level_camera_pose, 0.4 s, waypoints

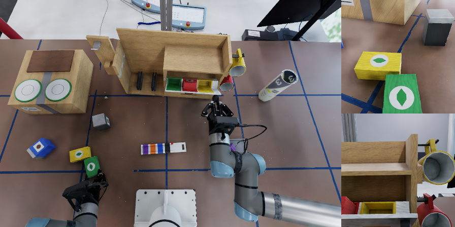R 208 634 300, 6 16 99, 100 1 -6, 13. L -340 789 -10, -27 68 68, 93 0 37, 53. Camera 811, 2 94 34, 100 -2 0
R552659325506516599600501494013 L415697247473568568593500537053

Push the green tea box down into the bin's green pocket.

R552659325506516599600500494000 L419680247473569567593501537052
